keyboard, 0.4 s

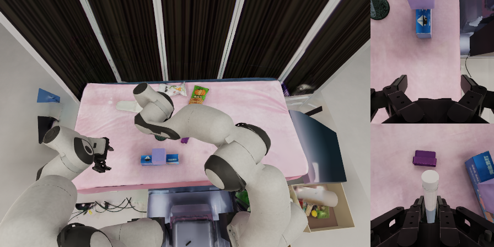R -106 951 448, 24 97 -8, -30 -1 -95, 20. L -363 902 253, 26 97 1, 4 0 -100, 85. Camera 1087, 0 90 44, 100 0 0

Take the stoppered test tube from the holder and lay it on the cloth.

R> d5 r26 s1 x20
